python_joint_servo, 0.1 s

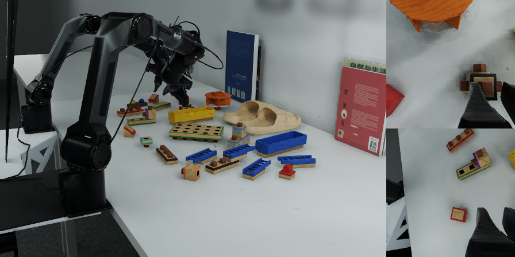R joints 27 112 -87 55 61 -58, 320 42 156, -8 72 -69, 86 -30 -42, 22. L joints 4 122 -91 -26 41 50, 513 265 48, 41 -26 -87, -52 -86 1, 29. Camera -200 -1169 451, 44 84 -30, 89 -46 1
right.servo_j([0.469, 1.954, -1.516, 0.952, 1.066, -1.005])
right.gripper.move(0.022)
left.servo_j([0.065, 2.130, -1.592, -0.462, 0.718, 0.866])
left.gripper.move(0.029)

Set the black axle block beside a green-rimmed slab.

right.gripper.move(0.021)
left.servo_j([0.061, 2.140, -1.602, -0.472, 0.693, 0.869])
left.gripper.move(0.030)
